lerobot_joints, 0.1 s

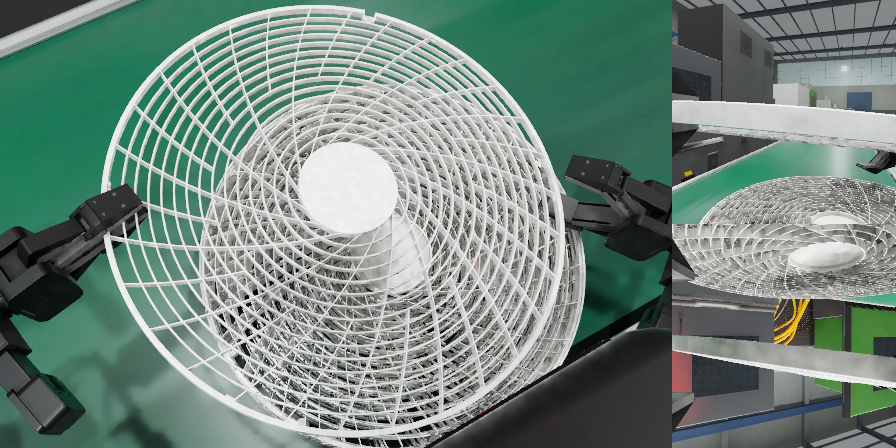R joints 54 -35 -28 -118 58 -37 -22, 292 -288 211, 82 58 0, 0 0 100, 80. L joints -25 41 -18 -79 -38 -71 -9, 441 124 299, 22 -98 -1, -1 1 -100, 13. Camera 167 50 836, 30 -16 -94, -47 -88 0
{"right_j1.pos": 54.5, "right_j2.pos": -35.3, "right_j3.pos": -28.1, "right_j4.pos": -117.9, "right_j5.pos": 58.3, "right_j6.pos": -36.9, "right_j7.pos": -21.6, "right_grip.pos": 75, "left_j1.pos": -25.1, "left_j2.pos": 40.8, "left_j3.pos": -18.2, "left_j4.pos": -78.8, "left_j5.pos": -37.8, "left_j6.pos": -71.2, "left_j7.pos": -8.6, "left_grip.pos": 12}

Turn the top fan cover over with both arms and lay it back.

{"right_j1.pos": 53.4, "right_j2.pos": -35.5, "right_j3.pos": -27.4, "right_j4.pos": -118.4, "right_j5.pos": 57.6, "right_j6.pos": -36.2, "right_j7.pos": -20.1, "right_grip.pos": 66, "left_j1.pos": -25.2, "left_j2.pos": 40.8, "left_j3.pos": -18.1, "left_j4.pos": -78.8, "left_j5.pos": -37.8, "left_j6.pos": -71.2, "left_j7.pos": -8.5, "left_grip.pos": 0}
